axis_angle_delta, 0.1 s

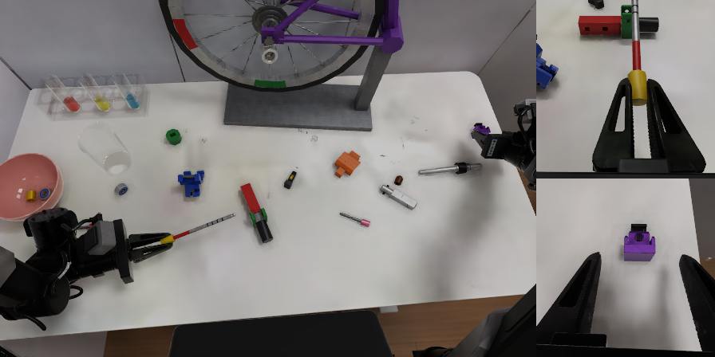R 459 -537 49, 79 -7 -61, -8 -100 0, 60. L 256 181 75, 24 -95 -21, -97 -25 2, 14. Camera 87 -3 696, 42 -3 -91, -7 -100 0

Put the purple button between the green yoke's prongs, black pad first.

right position: 0.0 -0.1 -0.1; rotation: 0.28 -0.15 0.95 0.2; gripper: 6.1
left position: 0.0 -0.1 0.2; rotation: 0.08 -0.98 -0.19 1.2; gripper: 0.0
